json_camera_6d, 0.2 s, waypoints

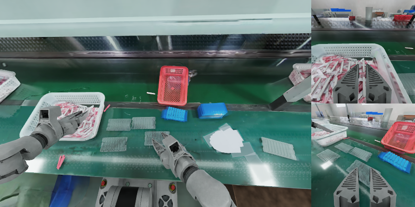R 15 168 592, -38 -19 90, 84 -47 25, 45. L -376 51 639, 5 -30 95, 100 1 -5, 27. Camera 611, -4 -53 -85
{"right": {"position": [0.015, 0.168, 0.592], "rotation": [-0.378, -0.860, -0.343, 0.845, -0.472, 0.252], "gripper": 0.045}, "left": {"position": [-0.376, 0.051, 0.639], "rotation": [-0.010, -0.955, -0.298, 0.999, 0.005, -0.051], "gripper": 0.027}}

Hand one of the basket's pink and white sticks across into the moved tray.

{"right": {"position": [0.051, 0.182, 0.587], "rotation": [-0.376, -0.866, -0.329, 0.852, -0.463, 0.246], "gripper": 0.045}, "left": {"position": [-0.376, 0.051, 0.639], "rotation": [-0.011, -0.955, -0.298, 0.999, 0.005, -0.052], "gripper": 0.026}}
